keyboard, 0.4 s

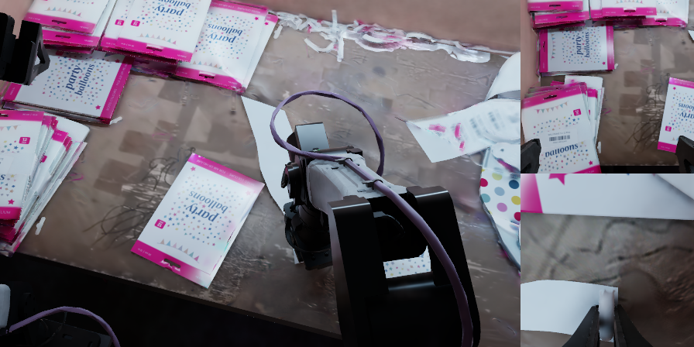R 78 817 302, 0 100 -3, 30 -3 -95, 8. L -304 521 441, 11 88 47, 97 0 -23, 90. Camera 833, 0 88 47, 100 0 0

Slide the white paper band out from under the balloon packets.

R> d4 f2 s1 e6 x8
